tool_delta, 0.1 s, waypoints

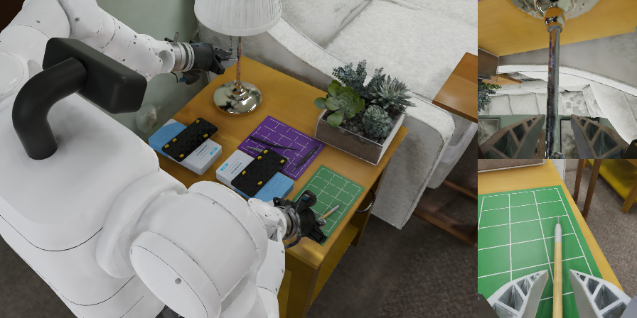R 198 1069 690, 58 64 49, 65 0 -76, 27. L -20 908 1136, 74 42 53, -59 0 81, 24. Camera 1089, 0 77 64, 100 0 0

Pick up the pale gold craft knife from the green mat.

R502500504501500499502 L500501500500501500499
